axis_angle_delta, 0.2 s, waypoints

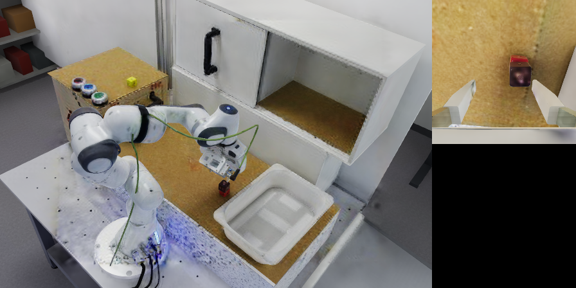R 294 -148 106, -1 2 -100, 12 -99 -2, 80. Camera -554 -832 1205, 58 49 -65, 68 -73 6

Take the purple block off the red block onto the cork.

position: 0.4 -1.8 0.1; rotation: -0.96 -0.24 0.17 1.1
